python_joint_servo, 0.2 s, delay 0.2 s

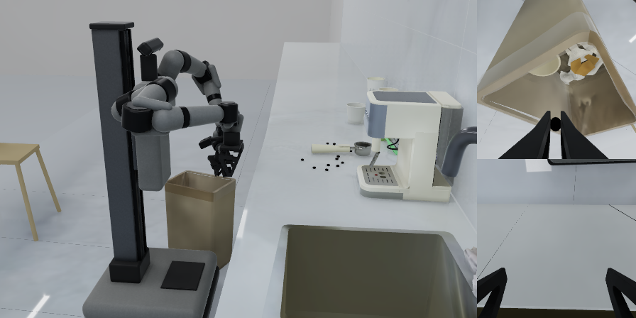R joints -27 85 -20 -142 -14 -47 -86, 308 -190 -15, 0 -1 -100, 3 100 -1, 89. L joints -57 62 -104 -105 41 60 -7, 176 346 -252, -23 31 -92, -87 -50 5, 9. Camera 484 -1691 573, -9 93 -34, 99 10 0
right.servo_j([-0.472, 1.485, -0.342, -2.470, -0.239, -0.824, -1.500])
right.gripper.move(0.089)
left.servo_j([-1.003, 1.081, -1.815, -1.838, 0.711, 1.052, -0.120])
left.gripper.move(0.009)

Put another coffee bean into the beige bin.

left.servo_j([-0.888, 1.056, -1.914, -1.739, 0.614, 1.005, -0.033])
left.gripper.move(0.003)
